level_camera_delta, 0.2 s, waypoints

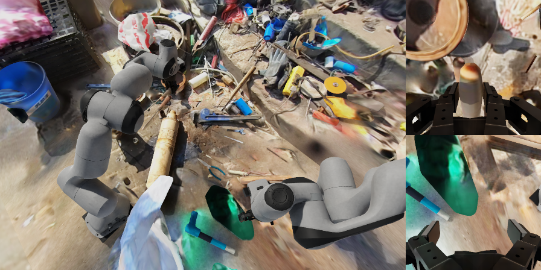R 188 946 145, 1 100 2, 96 -1 27, 85. L -201 1126 867, -9 99 -5, 74 4 -68, 30. Camera 1253, -1 89 45, 100 1 0

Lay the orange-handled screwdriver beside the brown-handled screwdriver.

R500500500 L471509512500489500470
